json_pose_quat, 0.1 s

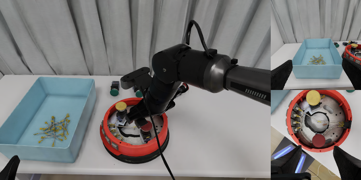R 335 -52 156, 22 16 -96, 58 -81 0, 66. L 185 285 195, 99 -3 -13, -3 -100 -1, 101. Camera -2 -16 552, 75 0 -66, -1 -100 -1
{"right": {"position": [0.335, -0.052, 0.156], "rotation": [0.042, -0.943, -0.304, -0.131], "gripper": 0.066}, "left": {"position": [0.185, 0.285, 0.195], "rotation": [0.007, 0.752, -0.015, 0.659], "gripper": 0.101}}

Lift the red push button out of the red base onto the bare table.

{"right": {"position": [0.347, -0.049, 0.132], "rotation": [0.041, -0.944, -0.301, -0.131]}}
